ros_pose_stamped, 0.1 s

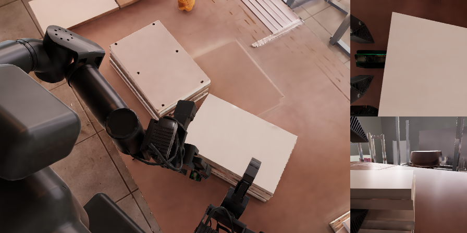R 431 -254 104, 94 20 -29, -28 -6 -96, 103. L 324 -144 60, 19 -29 -94, 39 -86 34, 57. Camera 93 -277 978, 32 29 -90, 68 -74 0
right_pose: {position: {x: 0.4315, y: -0.2541, z: 0.1040}, orientation: {x: -0.623, y: 0.505, z: -0.377, w: 0.463}}
right_gripper: {position: 0.1026}
left_pose: {position: {x: 0.3243, y: -0.1443, z: 0.0601}, orientation: {x: 0.962, y: 0.211, z: 0.060, w: 0.164}}
left_gripper: {position: 0.0568}

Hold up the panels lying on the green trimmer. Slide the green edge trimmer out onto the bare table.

right_pose: {position: {x: 0.4316, y: -0.2519, z: 0.1093}, orientation: {x: -0.624, y: 0.505, z: -0.376, w: 0.463}}
right_gripper: {position: 0.1030}
left_pose: {position: {x: 0.3241, y: -0.1443, z: 0.0599}, orientation: {x: 0.962, y: 0.211, z: 0.060, w: 0.163}}
left_gripper: {position: 0.0555}
